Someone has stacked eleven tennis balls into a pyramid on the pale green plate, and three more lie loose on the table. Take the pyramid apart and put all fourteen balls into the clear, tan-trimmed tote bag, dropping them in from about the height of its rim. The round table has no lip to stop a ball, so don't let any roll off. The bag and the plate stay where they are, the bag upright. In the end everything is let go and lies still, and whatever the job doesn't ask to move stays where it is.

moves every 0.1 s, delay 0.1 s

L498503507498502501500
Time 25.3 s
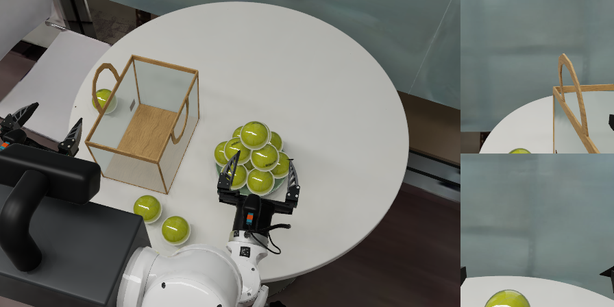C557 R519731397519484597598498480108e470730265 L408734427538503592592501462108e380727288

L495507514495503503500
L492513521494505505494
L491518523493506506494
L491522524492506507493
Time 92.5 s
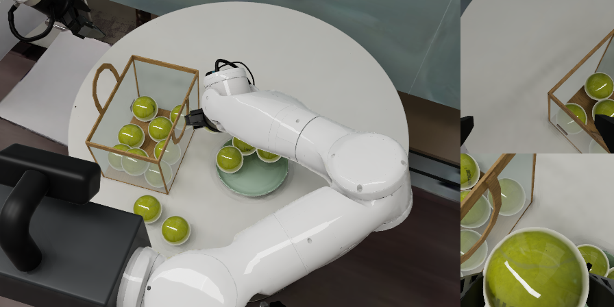C557 R491742430487587548596500527064e549659343 L424717477551581529548500413087e351659391

R469485510
R468487511503500500490
R468491512503500500490
R467495512503500500490
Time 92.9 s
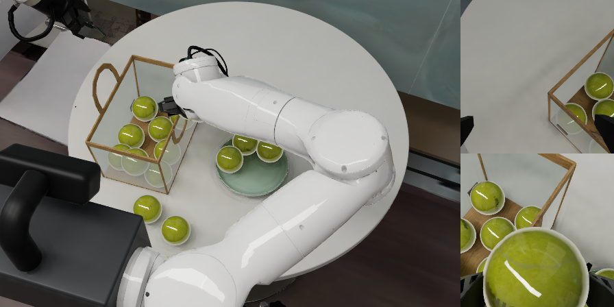C557 R478736434486585551596500526064e543657350 L424717477551581529548500413087e351659391

R467501512
R467504511502500501490
R469508511
R469512510502500501490
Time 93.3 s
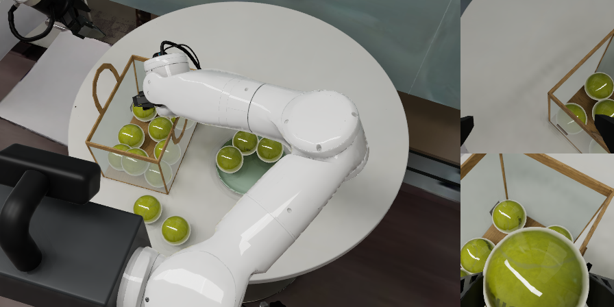C557 R465736438486583554597499526064e535657359 L424717477551581529548500413087e351659391

R471515510503500501490
R472517509
R479514507501500500490
R484510505
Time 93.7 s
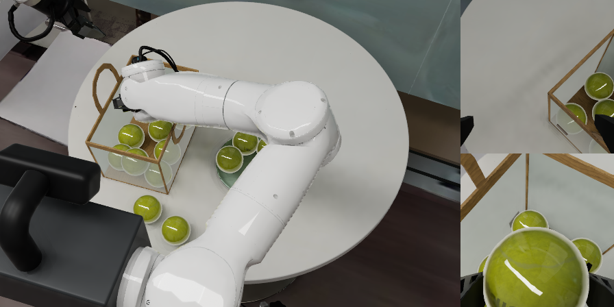C557 R453742442485582556597500526064e527661366 L424717477551581529548500413087e351659391

R493506503501500500524
R497504502501500500524
R500499501501501500521
R500496500500500500505
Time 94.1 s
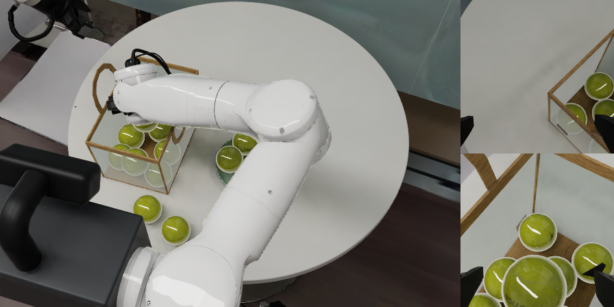C557 R451744443485581557597499526085e524662368 L424717477551581529548500413087e351659391

R505488497
R512481496499501500500
R524476491496505499500
R532474487493507499500
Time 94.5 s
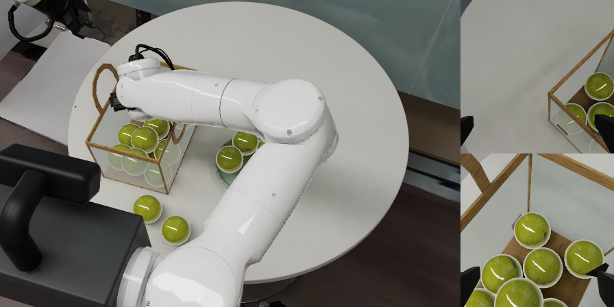C557 R454739441487582555597500524088e526659366 L424717477551581529548500413087e351659391

R521482493496504499500
R506492500
hold
hold
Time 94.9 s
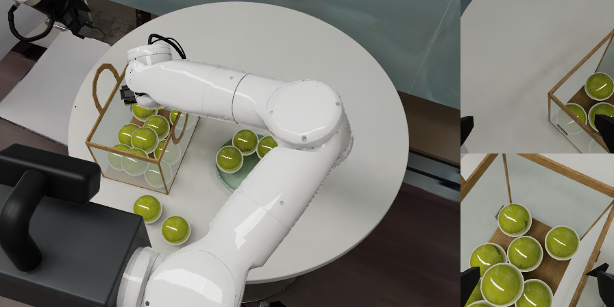C557 R461734439490585552598500519088e531655361 L424717477551581529548500413087e351659391

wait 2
R510501496499500500500
R520501492499501501500
R530503489498502500500
R531505486498502500500
R532508486498502500500
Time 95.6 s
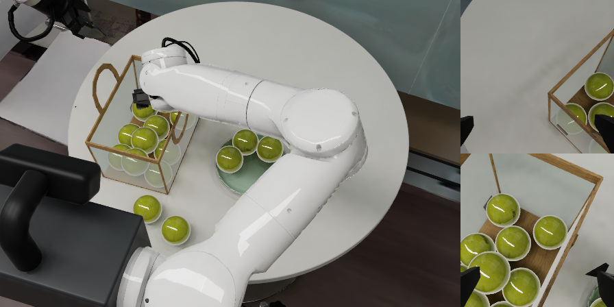C557 R469734435491586550598500518088e536656357 L424717477551581529548500413087e351659391

R531511486498502500500
R530514487498502500500
R529517486498502499500
R528521486497502499500
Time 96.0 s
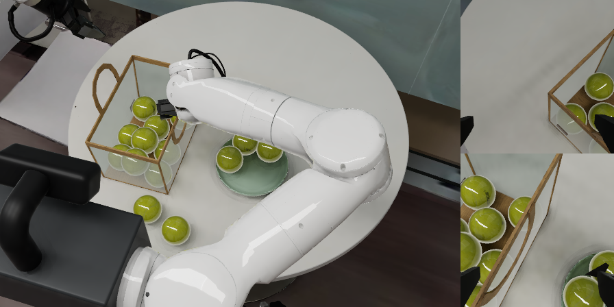C557 R482738430492587548599500515088e544657349 L424717477551581529548500413087e351659391

R525524486497501500500
R524526488497502500500
R522529488497502500500
R519531490497502500500
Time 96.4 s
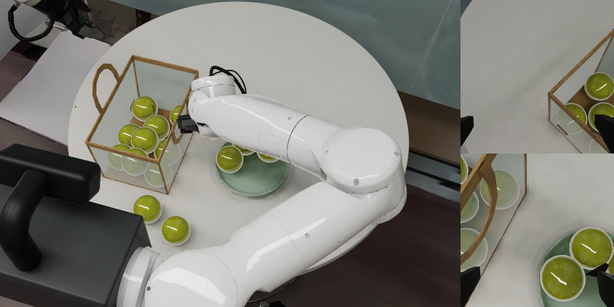C557 R492747426494589546599500514088e548661344 L424717477551581529548500413087e351659391

R518532491497502500500
R515530493498502500500
R512527495498502500500
R509522495
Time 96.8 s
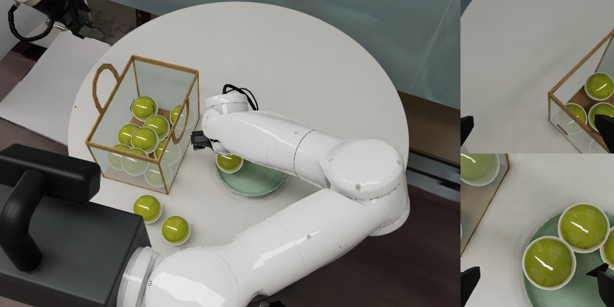C557 R498759423495590543599500512088e550665343 L424717477551581529548500413087e351659391

R505513498
R504511498499502500500
R505511499
R504512498
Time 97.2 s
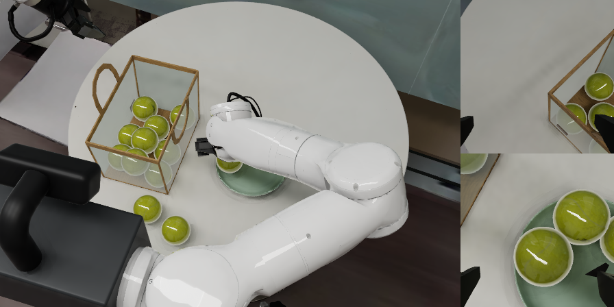C557 R500764422496591542599500510088e550668343 L424717477551581529548500413087e351659391

R503510499
R503509499
R503509499499501500500
R503509499
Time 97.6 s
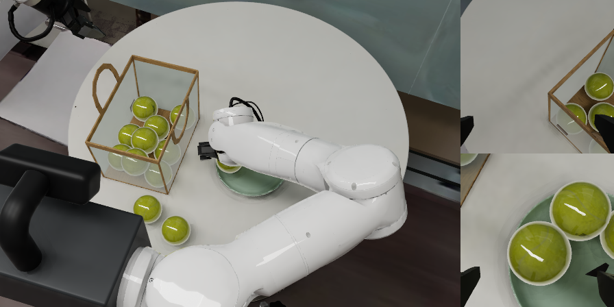C557 R501768422496591542600500510088e550669343 L424717477551581529548500413087e351659391

R502508499
R502505499
R501503500
hold
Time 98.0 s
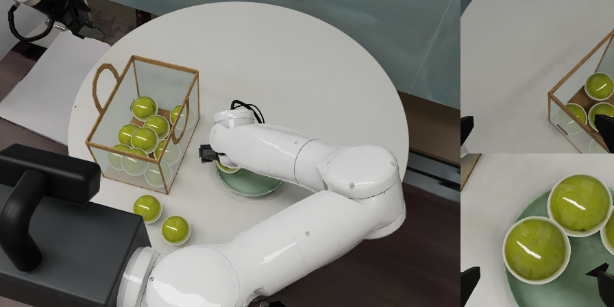C557 R502770421496591541600500509088e550670344 L424717477551581529548500413087e351659391

hold
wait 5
R499511504
R499522508499500499500
R500528509
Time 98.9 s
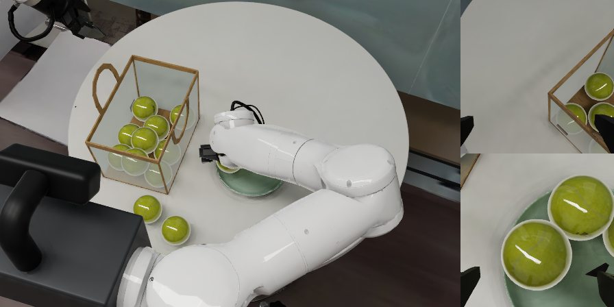C557 R501773423496591541600500509088e549671346 L424717477551581529548500413087e351659391

R500527511
R500523509
R500519507
R501510504500500500460
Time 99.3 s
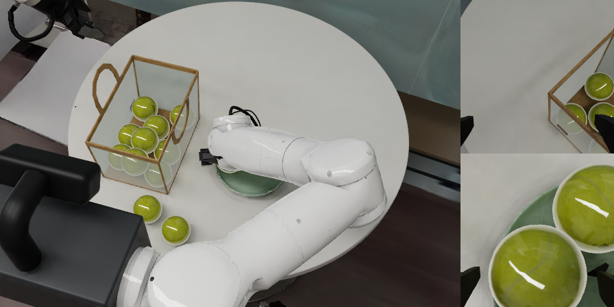C557 R501783427497591540600499509088e545676351 L424717477551581529548500413087e351659391

R501503501500500500460
R501500500500500500460
R500500500500500500460
R500500500500500500460
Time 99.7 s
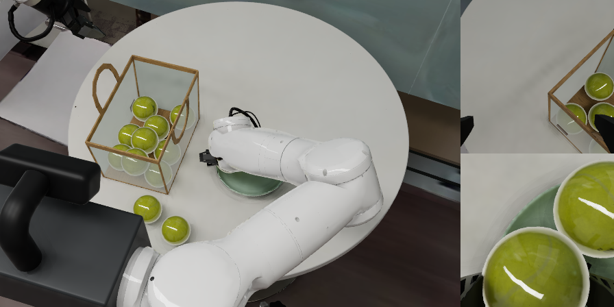C557 R501784427497591540600499509063e544677352 L424717477551581529548500413087e351659391

R500500500500501500460
R500491500
R500482500
R500471502
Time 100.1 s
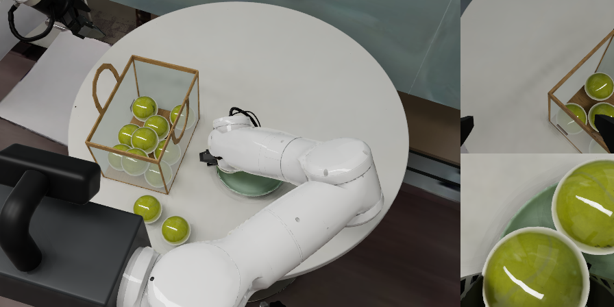C557 R501783427497592540600499508063e545676351 L424717477551581529548500413087e351659391

R500466502
R499477502
R499491502
hold
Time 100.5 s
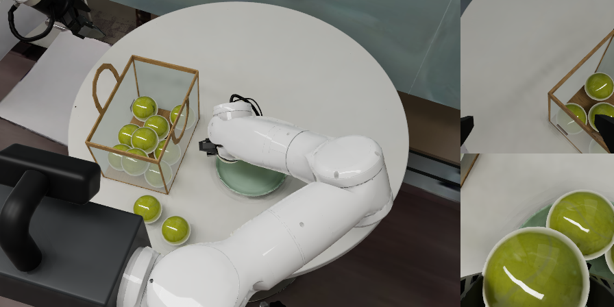C557 R501773428497591540600499508063e547672349 L424717477551581529548500413087e351659391

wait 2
R498485500501496501490
R497471501502493501490
R491455507504491501490
R484446510505488502490
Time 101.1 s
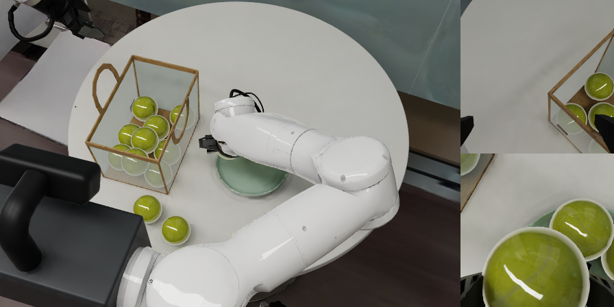C557 R500766427494591541599500515063e548668347 L424717477551581529548500413087e351659391

R476444515506487503490
R472448517506488502490
R465455519505487502490
R460459521505487502490
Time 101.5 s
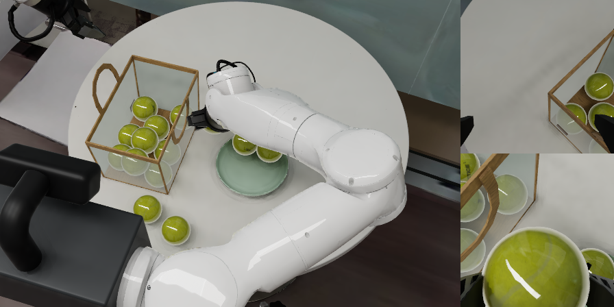C557 R490746432483588545594502533063e548661345 L424717477551581529548500413087e351659391

R465470521505490501490
R469480518504492501490
R470490516503493501490
R469494517503492501490
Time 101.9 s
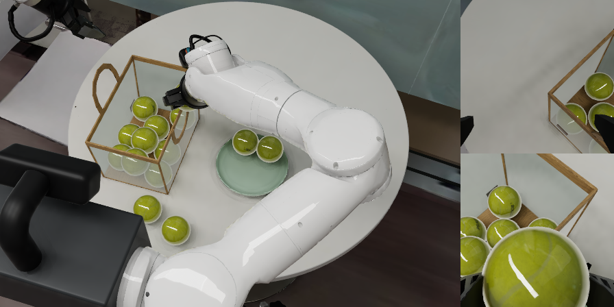C557 R476735440474585546589502546063e542657351 L424717477551581529548500413087e351659391

R469501516503492501490
R470507516503493501490
R473515514503493501490
R476520512503493501490
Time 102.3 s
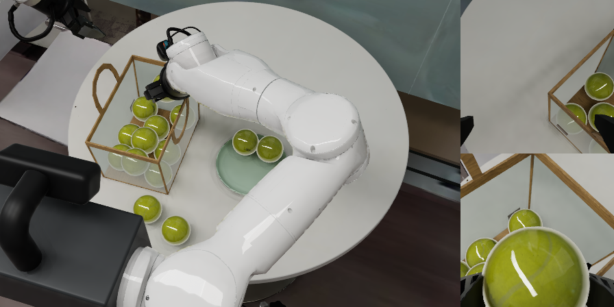C557 R464737446468582547583501556063e536659359 L424717477551581529548500413087e351659391

R484519508501495501490
R489516505501496501490
R495509504501498501525
R498506500500499500525
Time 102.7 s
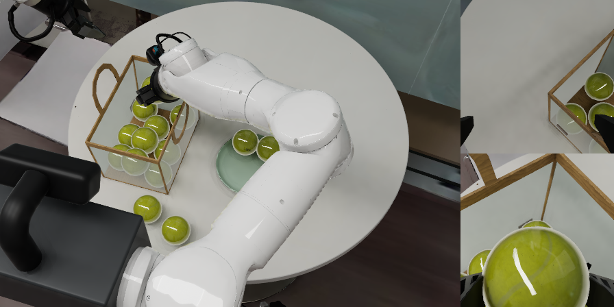C557 R458743449464581546579500561064e532663363 L424717477551581529548500413087e351659391

R500499501500500500522
R499496500500500500505
R504489499
R509484498
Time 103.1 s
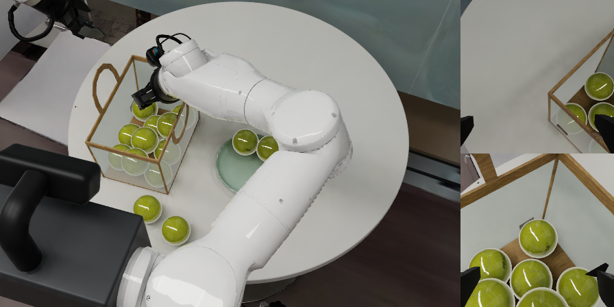C557 R458743449463581546579500562087e532662362 L424717477551581529548500413087e351659391

R524476494500502500500
R536471489
R539470489501503500500
R536474490501504500500
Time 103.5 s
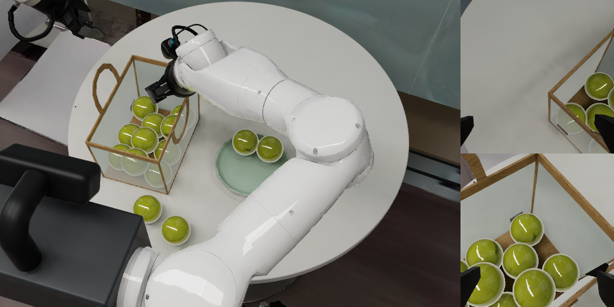C557 R469733446464581547580500560087e538658356 L424717477551581529548500413087e351659391

R519486493
R506495498
hold
hold
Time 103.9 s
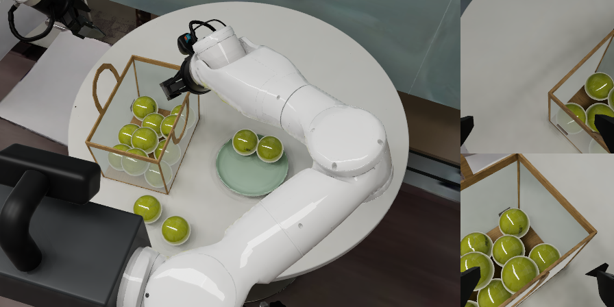C557 R476728444466581548582500558087e543656350 L424717477551581529548500413087e351659391

hold
R507504502500501500500e502502498
R528516506501503502500e509509492
R557535508503506503500e518518483
R582554500502508501500e523525475
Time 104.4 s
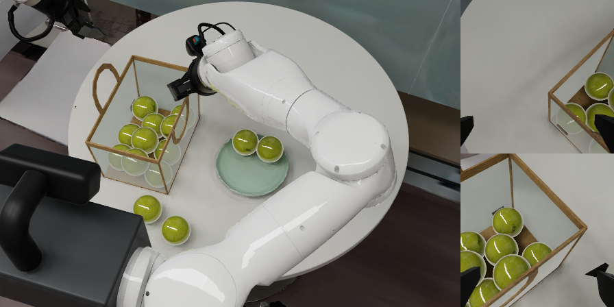C557 R482732445465579551583500556087e546658347 L424717477551581529548500413087e351659391

R591567484500507500500e524528469
R590573468498504499500e522527466
R581572455496502498500e518524467
R563559453496501498500e513518471
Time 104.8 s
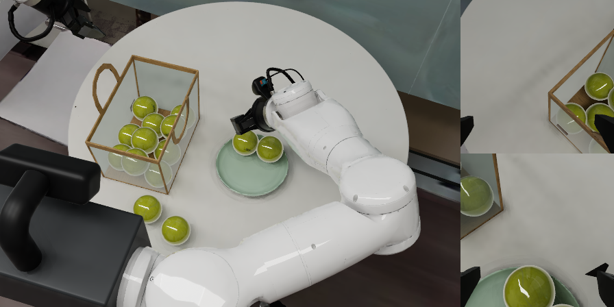C557 R517757438468578553586499551087e554668336 L424717477551581529548500413087e351659391

R538538465497500499500e507511481
R515516484e503504493
R503503497
R501500501
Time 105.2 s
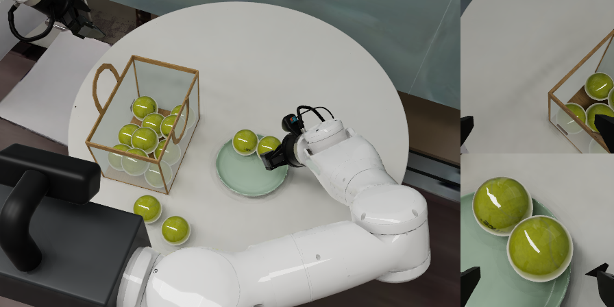C557 R530770427470581551586500551087e557672329 L424717477551581529548500413087e351659391

hold
hold
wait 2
R498510507
R495520514499500499500
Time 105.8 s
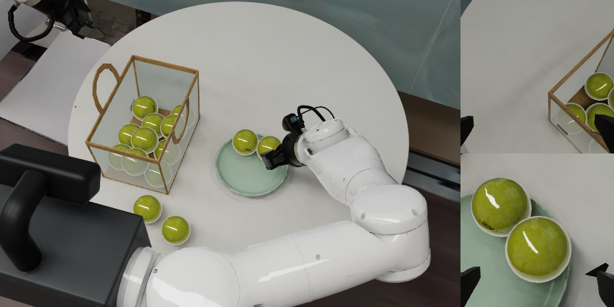C557 R530771427470581551586500551087e557673330 L424717477551581529548500413087e351659391

R492526516
R492526517
R494523513
R495517510
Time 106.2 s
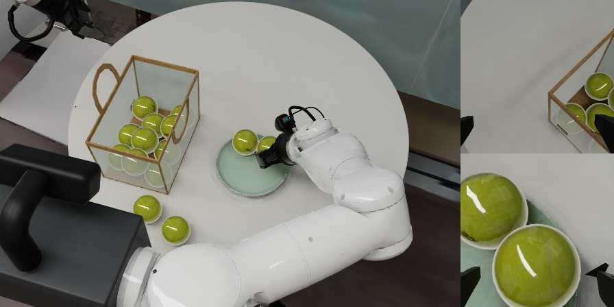C557 R527780434470581550586500552087e553677339 L424717477551581529548500413087e351659391

R498508505500500500460
R500503502500500500460
R501500501501500500460
R500500501501500500460
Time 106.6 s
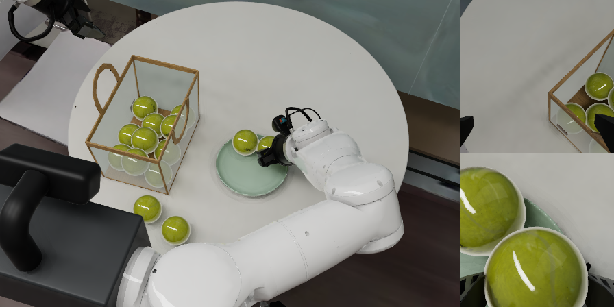C557 R526784435470581550586500552063e551679342 L424717477551581529548500413087e351659391

R500500500500500500460
R500500500500501500460
R500491500
R500482499
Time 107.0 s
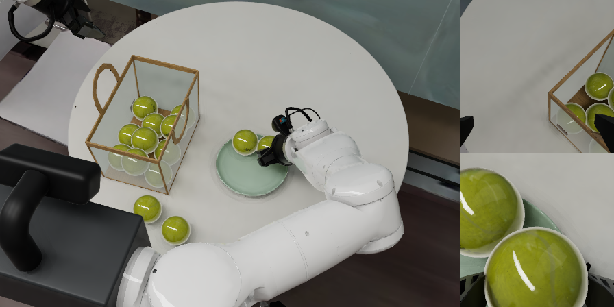C557 R526783435470581550586500551063e551679342 L424717477551581529548500413087e351659391

R500471502
R499466502
R499477502
R499491502
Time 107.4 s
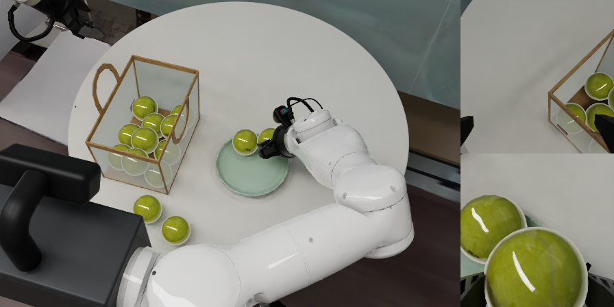C557 R526773435471581550586500551063e553674338 L424717477551581529548500413087e351659391

hold
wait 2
R492489501500499500490
R483478503
R472465508501498500490
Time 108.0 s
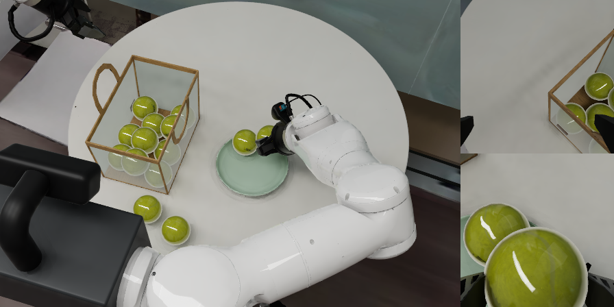C557 R524770435470582550586500551063e554672338 L424717477551581529548500413087e351659391

R464459509501497500490
R459456511501497501490
R457457511501497501490
R456460511501497500490
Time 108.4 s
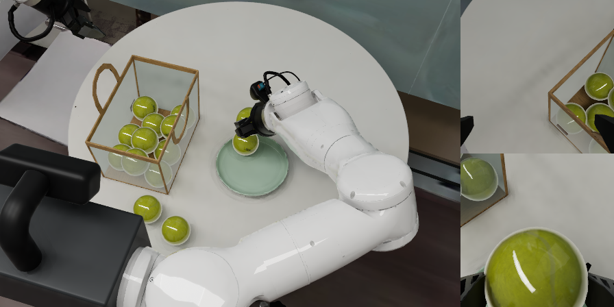C557 R511755438469581549585500553063e553667339 L424717477551581529548500413087e351659391

R455462510501497500490
R456467509501497500490
R459471509501497500490
R463478508501497500490
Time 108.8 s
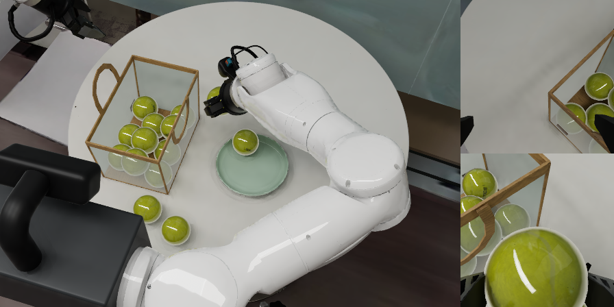C557 R494742442467581548583500556063e549661344 L424717477551581529548500413087e351659391

R467481508
R468486507500498500490
R467488507
R468493508501498500490
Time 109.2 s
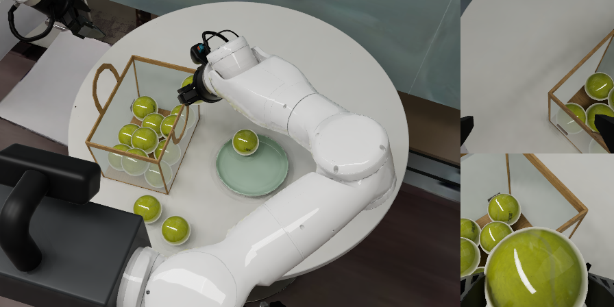C557 R480735444466581547581500558063e544659350 L424717477551581529548500413087e351659391

R467498507
R467506507
R467510507500498500490
R472516506
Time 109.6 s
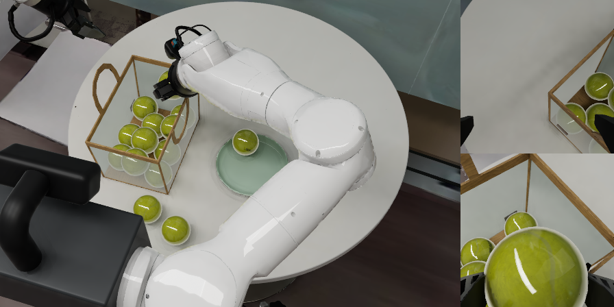C557 R467736447465581547580500560063e538659357 L424717477551581529548500413087e351659391

R476519506
R483518504500499500490
R488515502
R496509502500500500526
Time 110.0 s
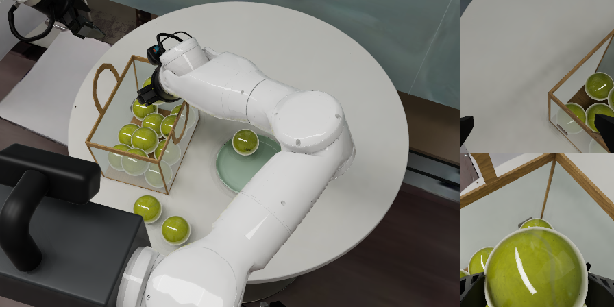C557 R458742448464581546579500562063e532662362 L424717477551581529548500413087e351659391

R499505501500500500526
R500498502500500500522
R499496500500500500505
R504490499
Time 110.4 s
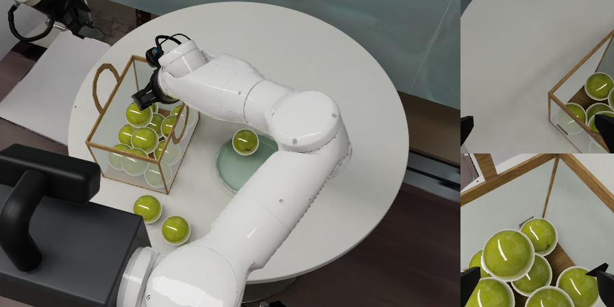C557 R458744449464581546579500562087e532663363 L424717477551581529548500413087e351659391

R509484498
R525476495
R537470491500499501500
R541471491501498500500
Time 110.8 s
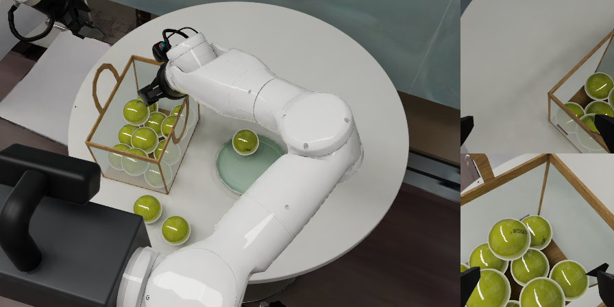C557 R464736447463581545578500562088e536660359 L424717477551581529548500413087e351659391

R537474492501498500500
R521486495
R508495500
hold
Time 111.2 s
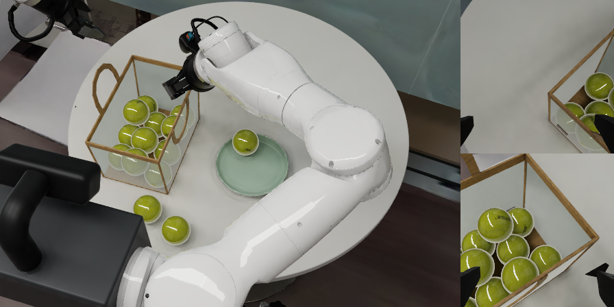C557 R476728444462581546577500564088e543656350 L424717477551581529548500413087e351659391

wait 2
R508507503e502504499
R532527508502501502500e509515494
R563555508503503503500e517529487
R586582493501502501500e521537480
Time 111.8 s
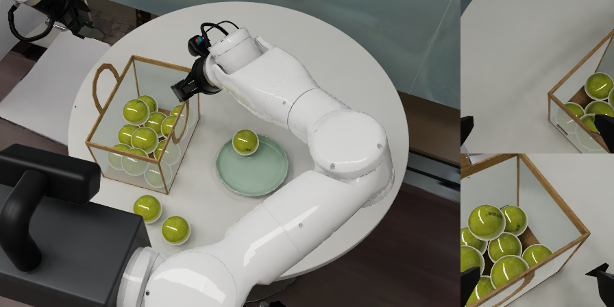C557 R483735447460578548576499565088e545660348 L424717477551581529548500413087e351659391

R588592472498499499500e520537477
R577585457495497497500e516531478
R550558462495497497500e510520484
R521525482e504509493
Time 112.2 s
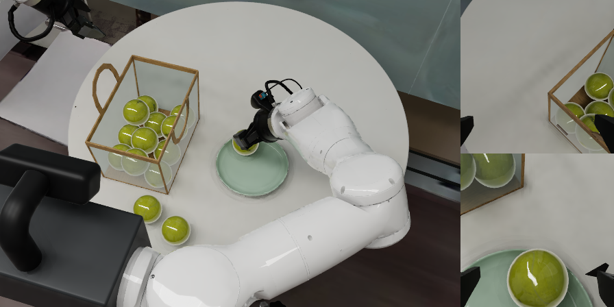C557 R514767436460580544574499567088e552672341 L424717477551581529548500413087e351659391

R505505497
hold
hold
hold
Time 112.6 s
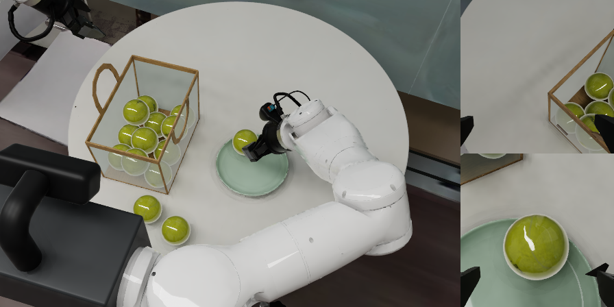C557 R517771433460581543574500568088e552674340 L424717477551581529548500413087e351659391

hold
R495510507
R490519512
R486526514
R487527515
R489523511
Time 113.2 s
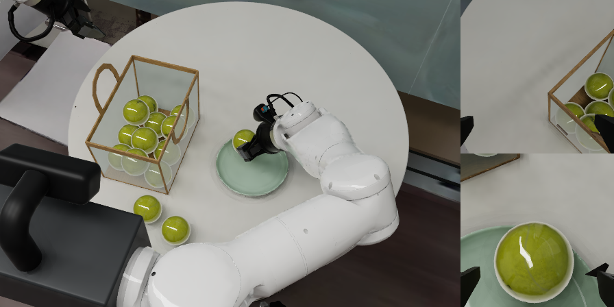C557 R513778438460581543573500568088e549678345 L424717477551581529548500413087e351659391

R492517508
R497508505501500500460
R499503502501500500460
R500500501500500500460
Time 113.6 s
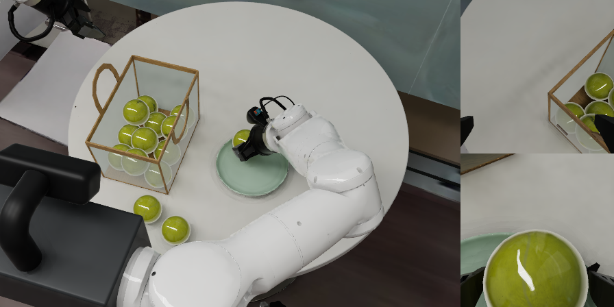C557 R511784441460581543573500568070e546682350 L424717477551581529548500413087e351659391

R500500501500500500460
R500500500500500500460
R500500500500500500460
R500491500
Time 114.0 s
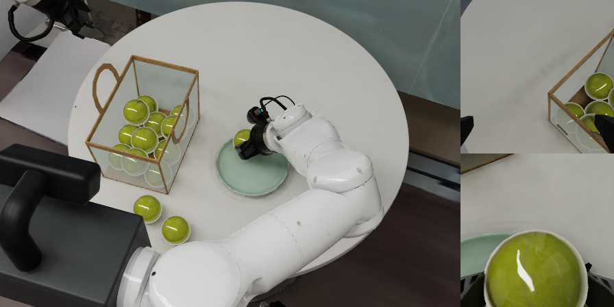C557 R511784441460581544573500568064e546682350 L424717477551581529548500413087e351659391

R500482500
R500472501
R500467501
R499477501
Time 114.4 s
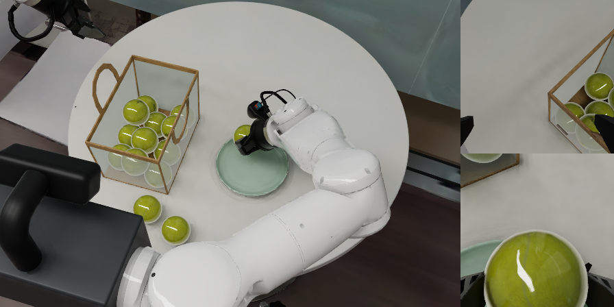C557 R511776440460581543573500568064e547679348 L424717477551581529548500413087e351659391

R500491501
R500499499
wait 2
R493487501500499500490
R485475502500497500490
